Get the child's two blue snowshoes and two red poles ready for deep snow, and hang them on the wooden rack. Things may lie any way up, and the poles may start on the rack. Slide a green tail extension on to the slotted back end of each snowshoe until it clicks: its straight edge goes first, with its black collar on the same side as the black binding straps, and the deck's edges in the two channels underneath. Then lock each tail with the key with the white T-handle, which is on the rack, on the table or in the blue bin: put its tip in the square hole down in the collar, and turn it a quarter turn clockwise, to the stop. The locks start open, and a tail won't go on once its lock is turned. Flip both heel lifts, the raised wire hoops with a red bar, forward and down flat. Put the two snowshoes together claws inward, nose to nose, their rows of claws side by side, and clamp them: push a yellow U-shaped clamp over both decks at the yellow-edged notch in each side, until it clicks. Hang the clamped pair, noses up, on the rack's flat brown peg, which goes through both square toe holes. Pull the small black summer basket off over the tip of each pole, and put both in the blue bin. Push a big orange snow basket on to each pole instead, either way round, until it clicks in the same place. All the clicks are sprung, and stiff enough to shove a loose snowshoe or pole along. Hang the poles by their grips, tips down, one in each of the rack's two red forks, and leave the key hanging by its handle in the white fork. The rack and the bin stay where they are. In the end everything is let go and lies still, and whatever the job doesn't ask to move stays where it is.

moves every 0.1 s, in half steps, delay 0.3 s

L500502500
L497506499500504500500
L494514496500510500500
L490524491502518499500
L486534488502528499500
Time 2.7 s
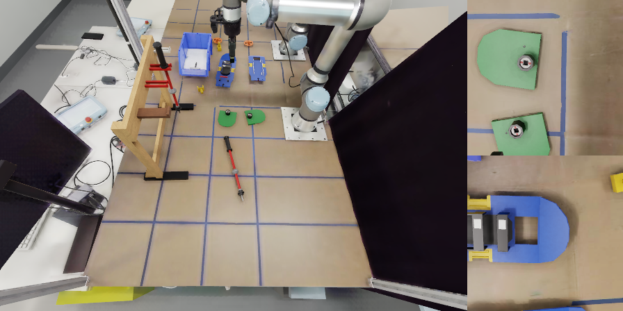C562 R492652578510599496509503600087 L500647464503600494501506600088

L482544484502536499500
L479554481504542498500
L478562479504548498500
L476570475504554498500
L477578473504560498500
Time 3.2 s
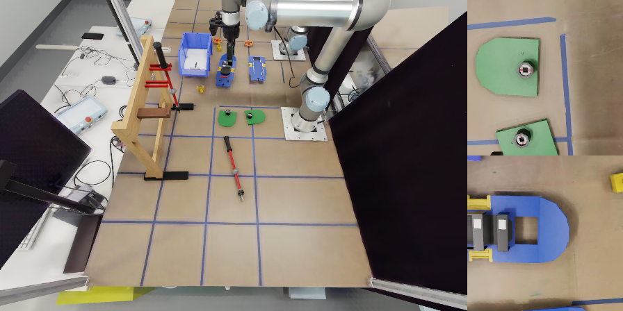C562 R492652578510599496509503600087 L498650463503600494511505599088

L476584469504566498500
L478590468504570498500
L479592466504574498500
L482596464504576498500
L486598462504578498500
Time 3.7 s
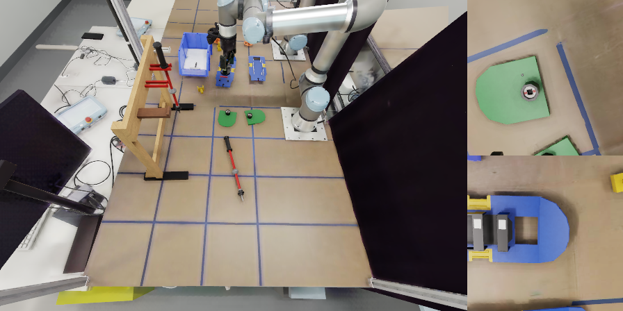C562 R492652578510599496509503600087 L495661459502600496539503592088

L488598462504580498500
L492598462504580498500
L495598463504580498500
L499596463504578498500
L502592464504578500500
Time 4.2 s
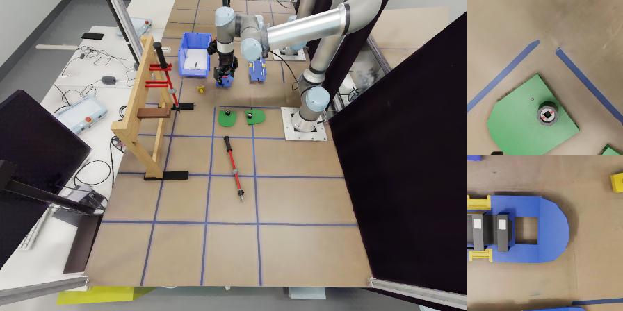C562 R492652578510599496509503600087 L492675454502600497572501569088

L505588465504576500500
L506584467503572501500
L509580470503568501500
L510574472503564501500
L511566476503558501500
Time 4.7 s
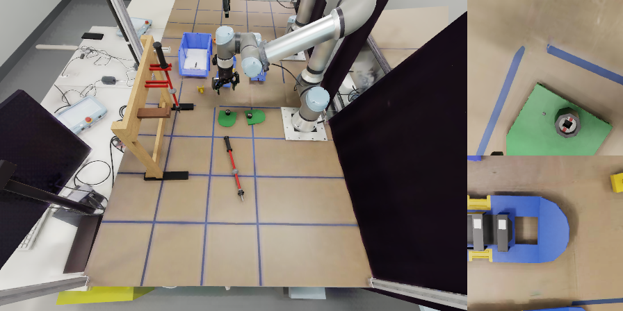C562 R492652578510599496509503600087 L492690449501600498594500534088

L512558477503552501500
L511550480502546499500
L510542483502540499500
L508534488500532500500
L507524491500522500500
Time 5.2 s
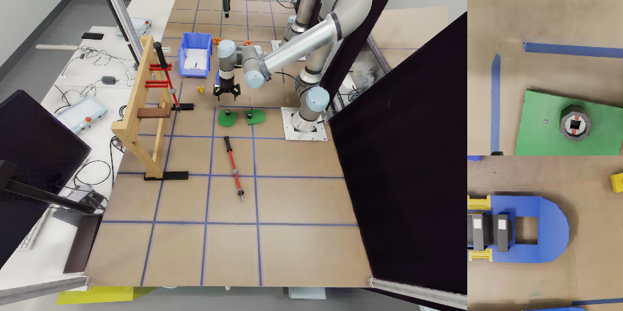C562 R492652578510599496509503600087 L493700445500600499600500502088

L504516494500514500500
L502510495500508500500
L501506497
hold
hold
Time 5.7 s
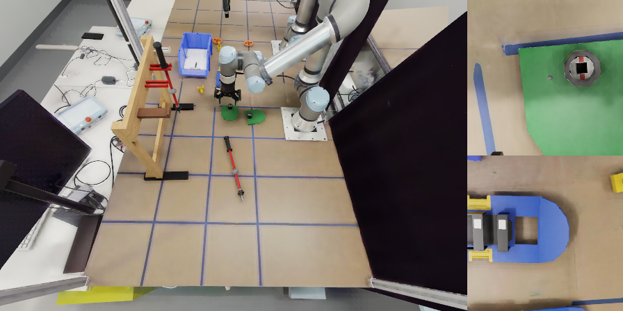C562 R492652578510599496509503600087 L495705443500600500599500487088

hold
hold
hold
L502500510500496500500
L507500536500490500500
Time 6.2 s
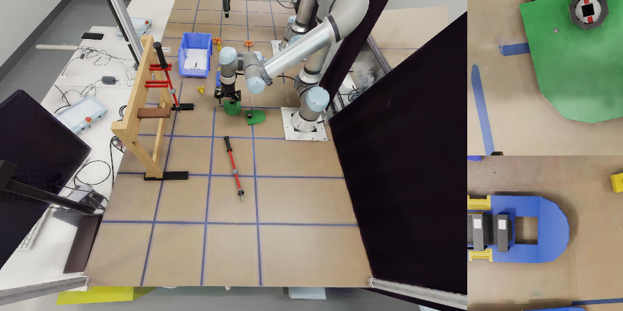C562 R492652578510599496509503600087 L495705443500600500599500485088

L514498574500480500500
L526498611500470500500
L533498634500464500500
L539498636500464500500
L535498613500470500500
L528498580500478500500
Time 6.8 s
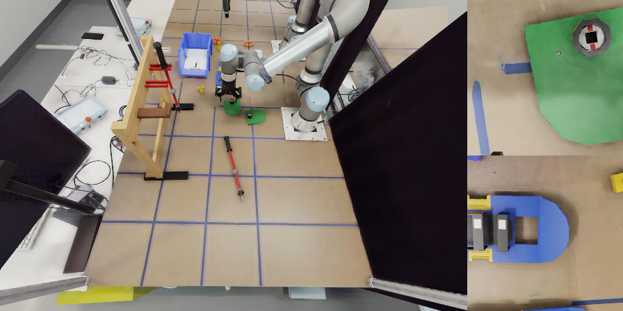C562 R492652578510599496509503600087 L496706450500600500600500493088

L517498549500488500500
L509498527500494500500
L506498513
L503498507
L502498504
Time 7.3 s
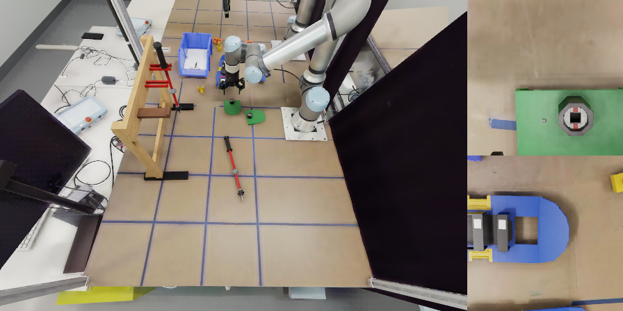C562 R492652578510599496509503600087 L500706465500600500600500507088

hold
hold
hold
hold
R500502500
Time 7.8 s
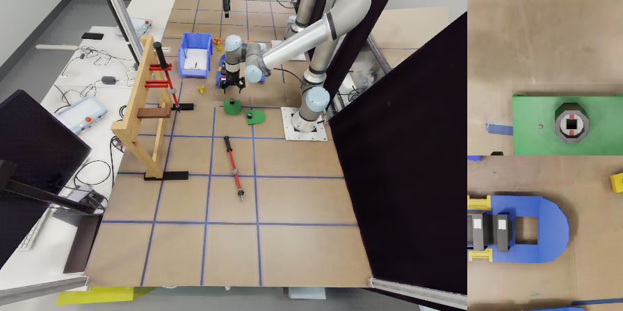C562 R492652578510599496509503600087 L501705466500600500600500507088

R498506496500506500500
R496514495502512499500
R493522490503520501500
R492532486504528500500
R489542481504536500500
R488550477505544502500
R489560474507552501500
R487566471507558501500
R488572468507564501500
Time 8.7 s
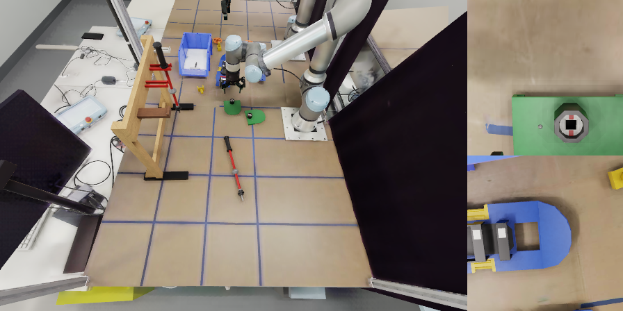C562 R491655576509599497520501598087 L501705466500600500600500507088

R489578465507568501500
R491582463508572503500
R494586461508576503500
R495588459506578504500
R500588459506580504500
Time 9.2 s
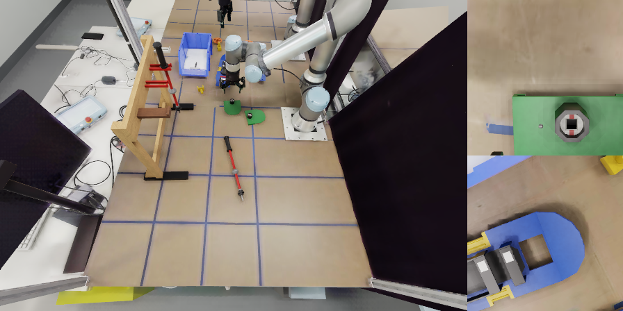C562 R489665572508600498549498587087 L501705466500600500600500507088

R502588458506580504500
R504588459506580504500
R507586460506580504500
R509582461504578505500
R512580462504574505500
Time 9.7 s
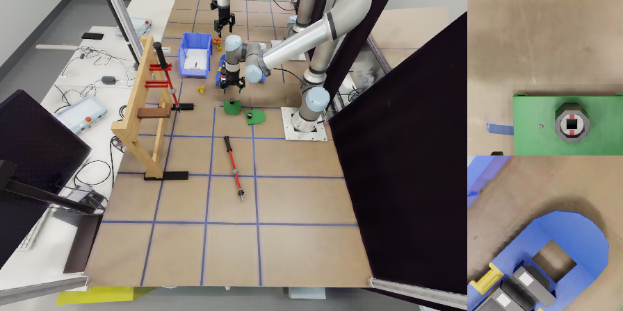C562 R488678566505600498580497560087 L501705466500600500600500507088

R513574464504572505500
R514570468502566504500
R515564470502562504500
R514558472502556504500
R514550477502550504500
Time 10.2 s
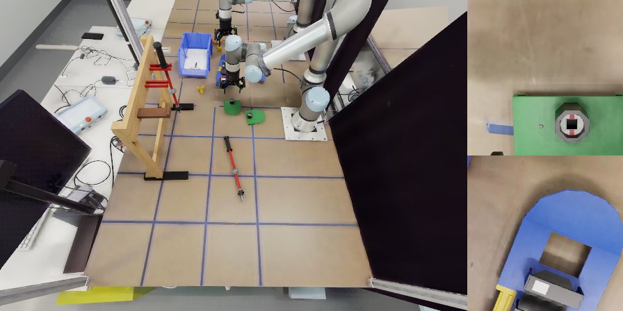C562 R489691560502600499597498524087 L501705466500600500600500507088

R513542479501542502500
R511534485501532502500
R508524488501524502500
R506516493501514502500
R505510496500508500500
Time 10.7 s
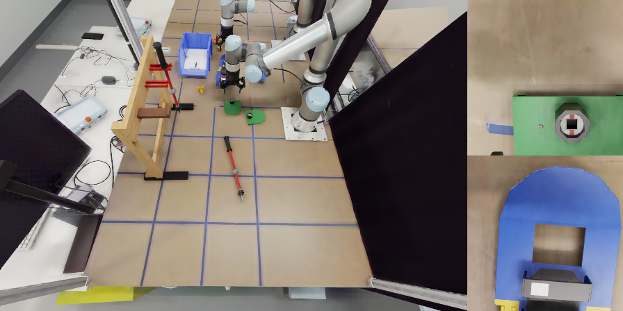C562 R491699557501600500600499496087 L501705466500600500600500507088

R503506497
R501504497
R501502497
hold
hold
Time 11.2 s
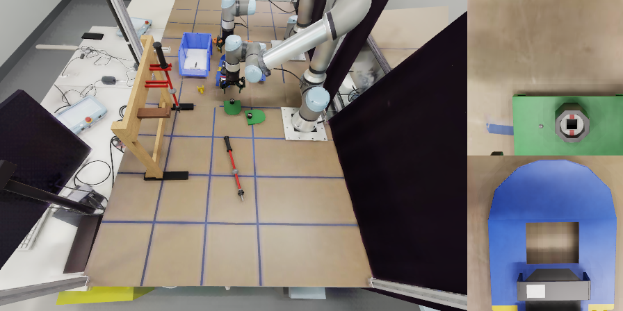C562 R492701556500600500599500488087 L501705466500600500600500507088

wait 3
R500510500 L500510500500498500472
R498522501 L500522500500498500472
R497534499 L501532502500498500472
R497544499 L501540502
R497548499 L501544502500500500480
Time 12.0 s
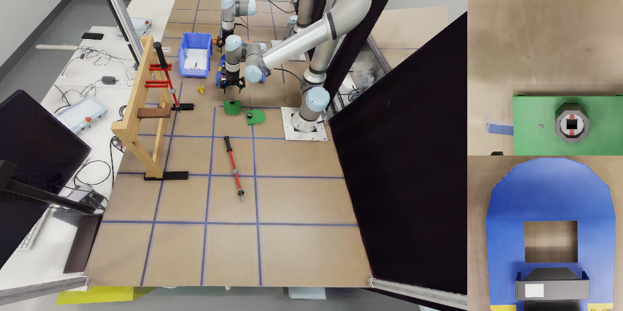C562 R492702555500600500599500488087 L501706466500600500600500508088

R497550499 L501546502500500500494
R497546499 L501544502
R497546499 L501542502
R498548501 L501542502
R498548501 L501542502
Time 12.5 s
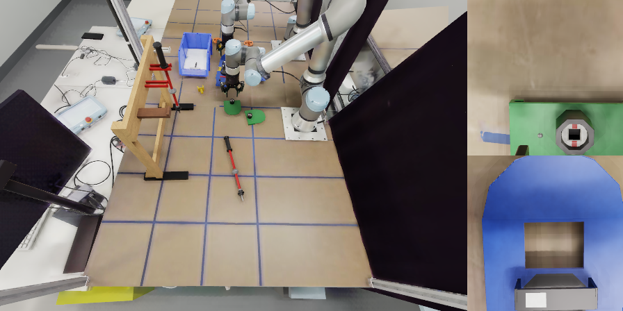C562 R492708555500600500599500488087 L501711466500600500600500508060

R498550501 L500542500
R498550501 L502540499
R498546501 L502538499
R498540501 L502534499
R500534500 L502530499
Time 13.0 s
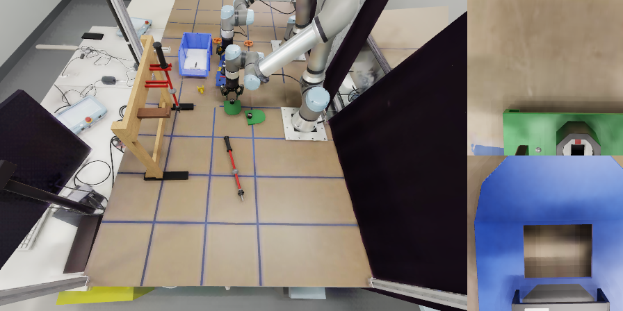C562 R491715555500600500599500488087 L501717466500600500600500508060

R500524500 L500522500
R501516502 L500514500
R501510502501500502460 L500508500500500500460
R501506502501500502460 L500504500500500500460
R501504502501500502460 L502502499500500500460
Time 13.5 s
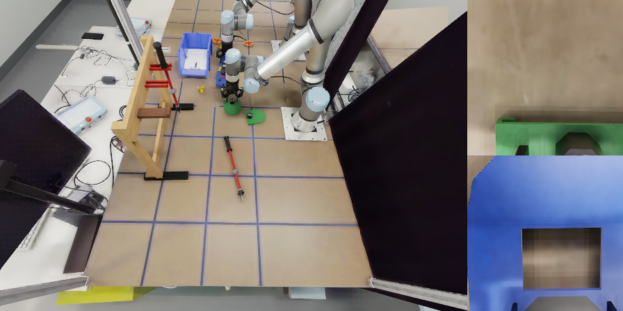C562 R491721555500600500599500488087 L501722466500600500600500508060

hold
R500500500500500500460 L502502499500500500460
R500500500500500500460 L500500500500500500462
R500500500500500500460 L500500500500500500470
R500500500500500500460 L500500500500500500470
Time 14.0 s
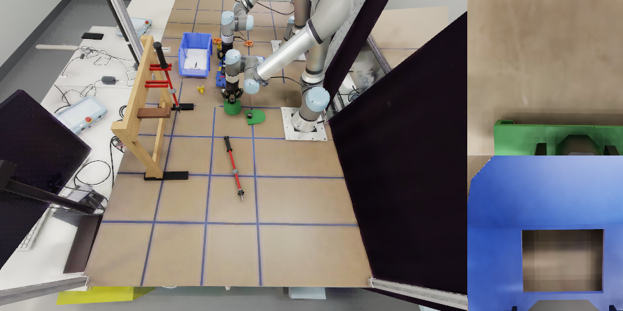C562 R491721555500600500599500488067 L501723466500600500600500508034

L500500500500500500470
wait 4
L500492500
L500486500
L500478500
L500474500
L497472499
L498472501
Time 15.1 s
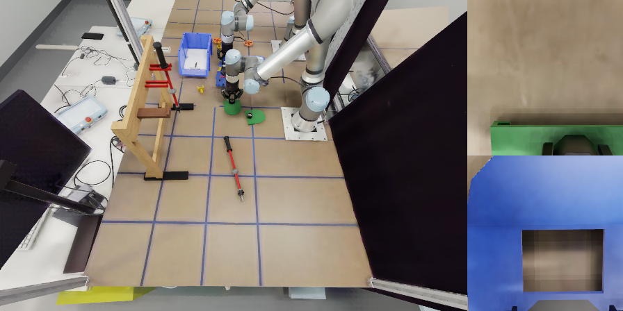C562 R491721555499600500599501488067 L501723466500600500600500508030

L498474501
L496476500
L496478500
L496480500
L496480502
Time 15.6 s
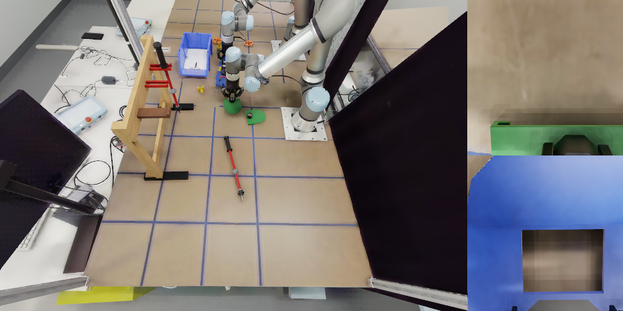C562 R491721555499600500599501488067 L501719466501600500600499508030

L498482501
L498484501
L498484501
L498486501
L496486502
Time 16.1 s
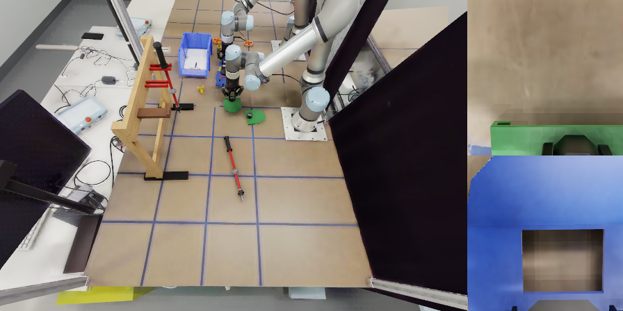C562 R491721555499600500599501488067 L501717466501600500600499508030

L496486502
L496488502
L498488501
L498488501
L498486501
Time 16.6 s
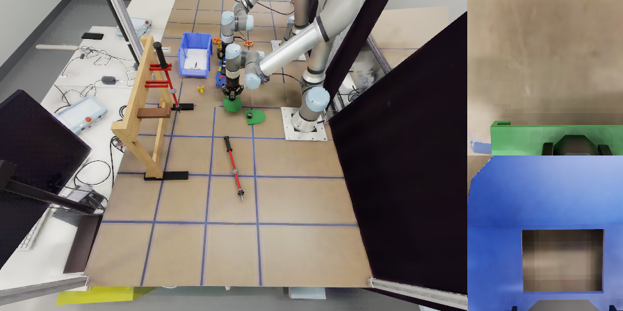C562 R491721555499600500599501488067 L501715466501600500600499508030

L498486501
L496486502
L496488502
L496490502
L498492501
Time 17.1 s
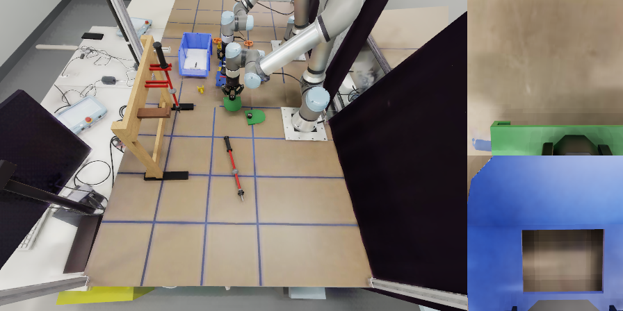C562 R491721555499600500599501488067 L501714466501600500600499508030

L498494501
L498496501
hold
hold
hold
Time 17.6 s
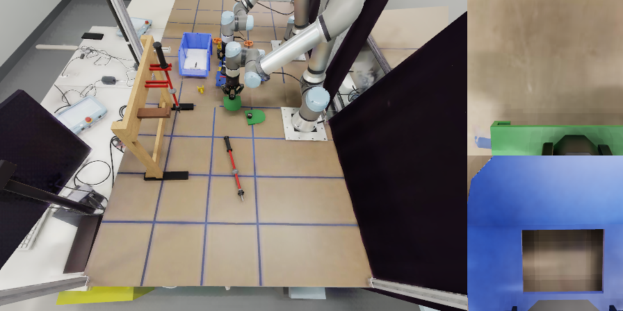C562 R491721555499600500599501488067 L501713466500600500600500508030

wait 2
L475506528500508500490
L426522597502524499490
L386546671502542499490
L381556695502546499490
L408550661502538499490
L443538611502524499490
L472524562502514499490
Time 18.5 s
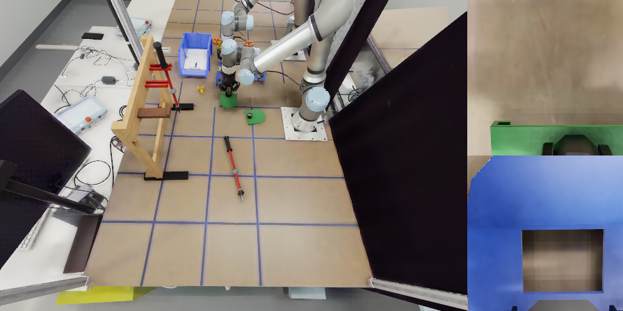C562 R491721555499600500599501488067 L493715475500600500600500500030

L487514532501506497490
L496508515
L499504507
L501504502
hold
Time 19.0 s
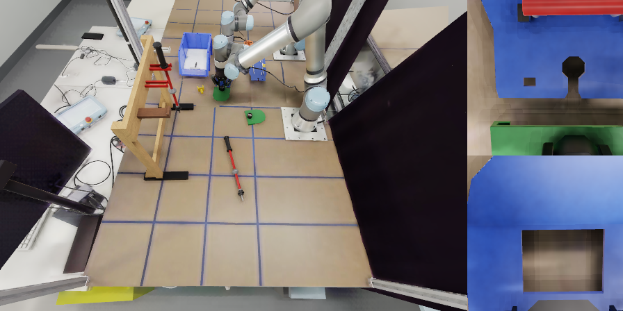C562 R491721555499600500599501488067 L484720492500600501599500487030

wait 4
L502498504499500503490
L502494510
L502494519
L502494525
L502496530
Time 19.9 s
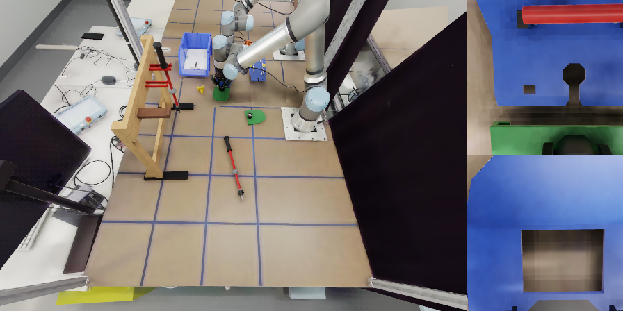C562 R491721555499600500599501488067 L484720493501600501599499487030

L501496532
L503498532
L503500532
L504500529
L503500527
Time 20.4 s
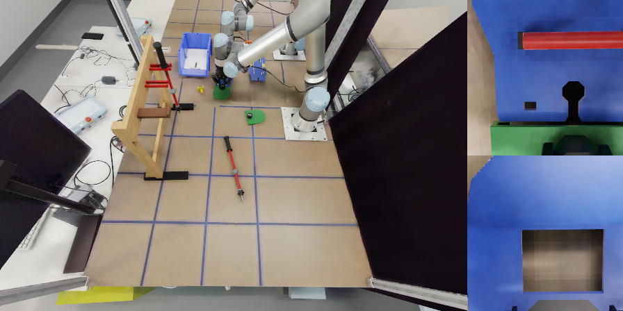C562 R491721555499600500599501488067 L485720496500600501599500487030

L502500525
L501500523
L502500521
L502500519
L501500517
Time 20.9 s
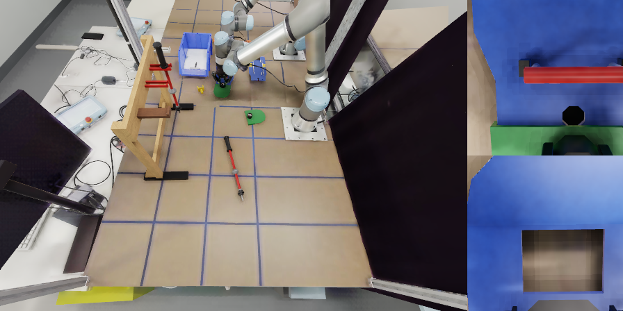C562 R491721555499600500599500488067 L485720500500600501599500487030

L501500517
L500500515
L502500514
L501500513
L501500513
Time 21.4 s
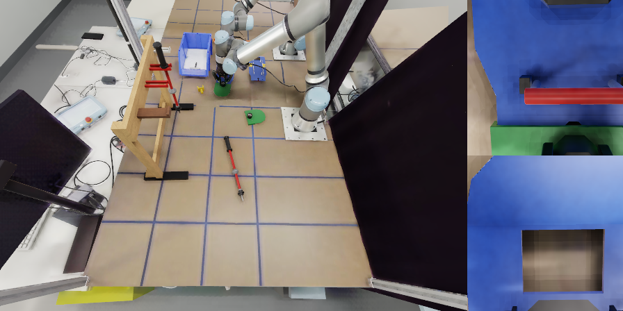C562 R491721555500600500599500488067 L486720502500600500599500487030

L500500511
L501500513
L500500511
L501500513
L501500513
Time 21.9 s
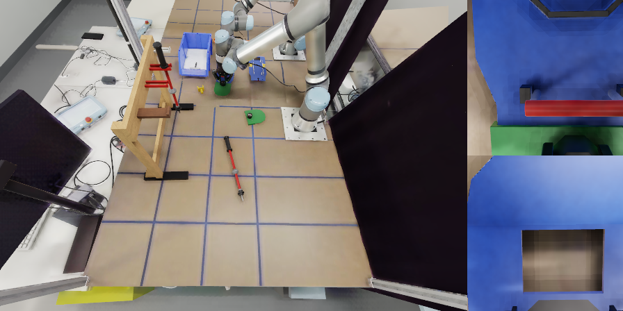C562 R491721555500600500599500488067 L486720504500600500599500487030

L501500513
L501500513
L500500511
L499500509
L501500506
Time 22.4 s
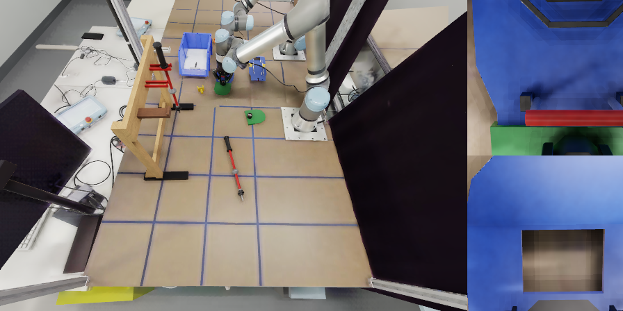C562 R491721555500600500599500488067 L486720505500600500599500487030

L500500504
L500500504
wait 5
L501498502500500500514
L501498502500500500506
L500498500500500500506
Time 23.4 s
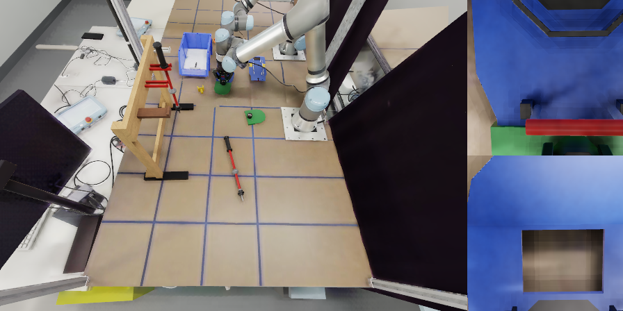C562 R491721555499600500599501488067 L486720506500600500599500487030

L500498500500500500506
L500500500500500500506
L499500498500500500495
hold
hold
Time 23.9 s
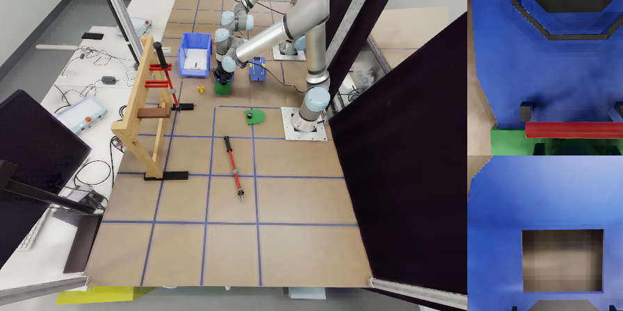C562 R491721555499600500599501488067 L486720506500600500599500487038

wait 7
L501488502
L500476504
L501464506
L499462507
L500468511
L501478513
L501486523503498501500
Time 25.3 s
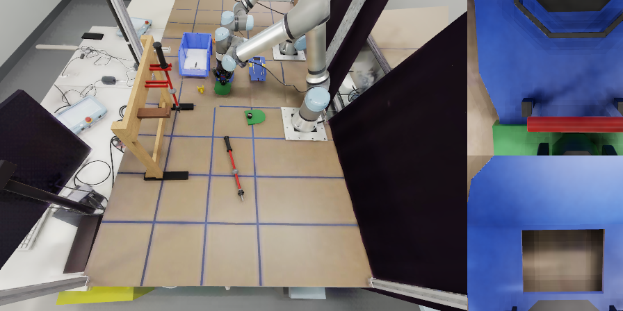C562 R491721555500600500599501488067 L486718506500600500599500487035

L503490533506498499500
L503494532506498499500
L505498537513500499500
L505502541519500498500
L506506545523500497500
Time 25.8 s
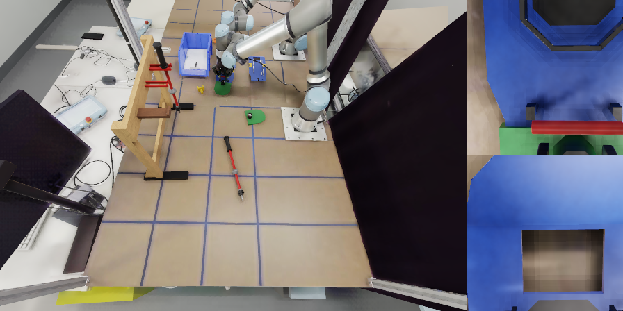C562 R491721555500600500599501488067 L486715509500600501599500487035

L507508547524500496500
L507512541524500496500
L505514537523500497500
L505518533523500497500
L504524531521500498500
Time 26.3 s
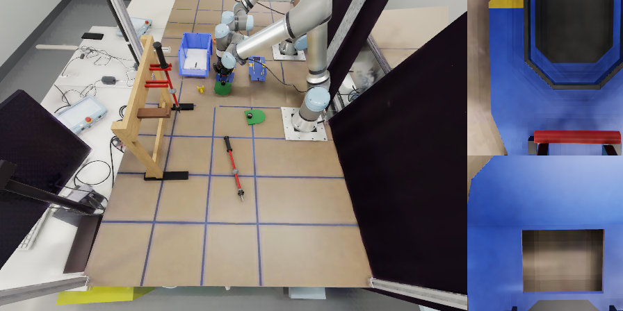C562 R491721555500600500599501488067 L487715515501599510599500487035

L504524524516500497500
L503524518513500499500
L503522512508500499500
L501520508
L502516504
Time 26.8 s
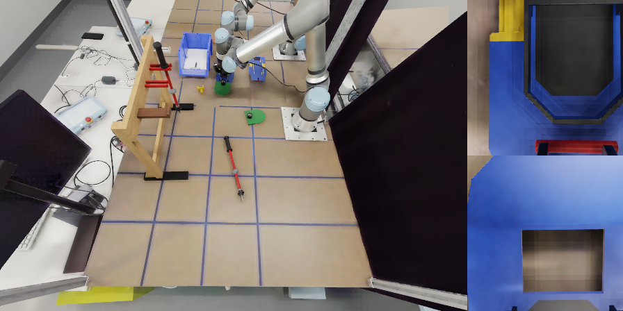C562 R491721555500600500599500488067 L487717520502598521599500487035

L501510502
L503508501
L503506501
R500500500500500500514 L504498498
R500500500500500500512 L504490498
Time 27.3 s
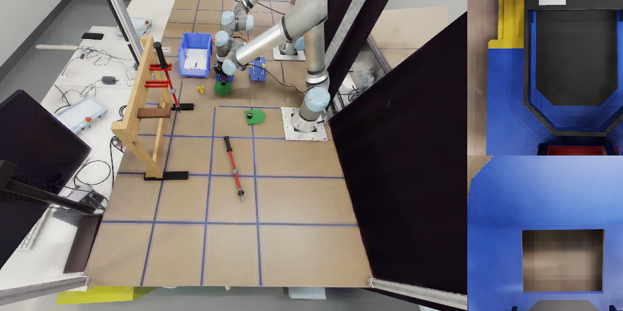C562 R491721555500600500599500488067 L487719521502597524599501487035

R500500500500500500512 L504490498
R500500500500500500512 L504490498
R500488500500500500519 L499482498500500500540
R500476500500500500507 L498472496500500500540
R500464500500500500508 L498464496500500500540
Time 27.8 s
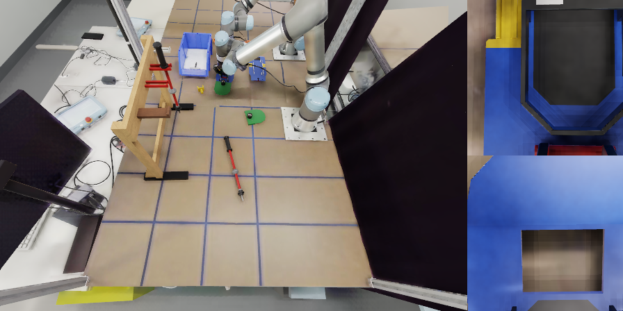C562 R491721555500600500599500488074 L488719521503597524599500487035

R497452499500500500508 L498460496500500500540
R497448499 L498456496500500500540
R497446499 L498456494500500500531
R497446499 L498454494500500500516
R497452499 L498460494500500500513
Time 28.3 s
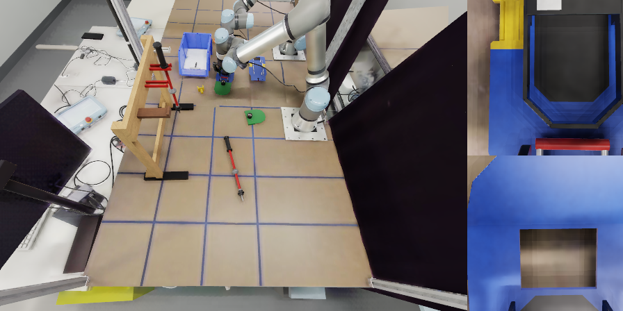C562 R492718555500600500599500488087 L488715520503597524599500487064

R496464500 L498472496500500500510
R496476500 L499482498
R496484500 L500490500
R497490499 L498494501
R497492499
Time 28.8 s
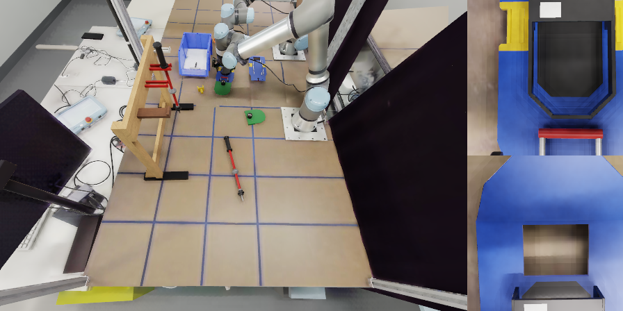C562 R492712555501600500599499488087 L488709519503597524599500487088

R497494499
R497496499
hold
hold
hold
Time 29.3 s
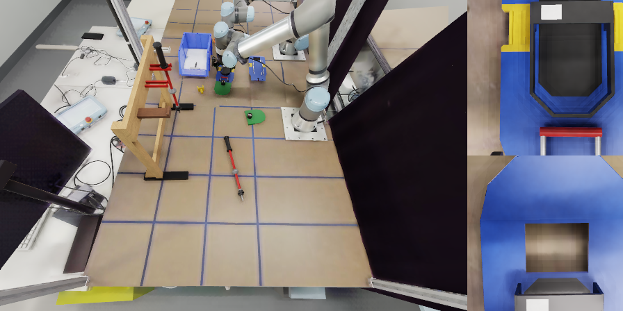C562 R491710555500600500599500488087 L488708519503597524599500487088

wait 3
L501502493500496500500
L503498472499486498500
L505490441496472495500
L508482403493454494500
L514474366490434491500
L526470332488416488500
L539470307487400486500
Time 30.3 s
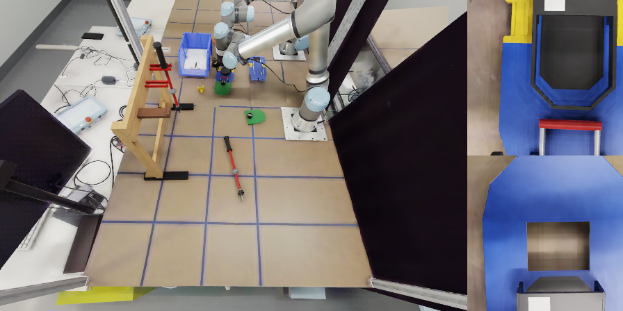C562 R491710555500600500599500488087 L488708517503597524600499493088

L556472286485386485500
L574476277485376485500
L590480274485368485500
L606488280485364485500
L620496292485362485500
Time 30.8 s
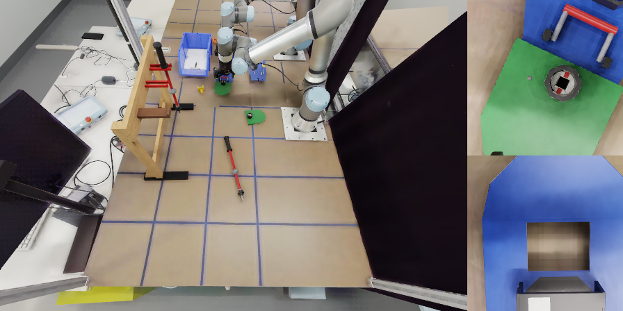C562 R491710555500600500599500488087 L491703491499598518593494537088

L629504308486364487500
L633510328486370488500
L630516351487378490500
L622518374488390492500
L609520399490406491500
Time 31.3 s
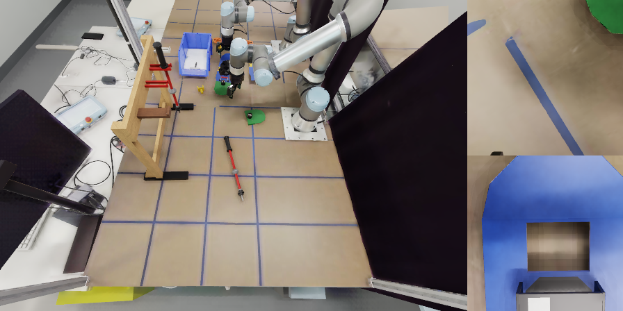C562 R491710555500600500599500488087 L507702459498600509546493588088

L591518422491422493500
L569516447494444496500
L544510466495464498500
L527506482497480499500
L515504489497490499500
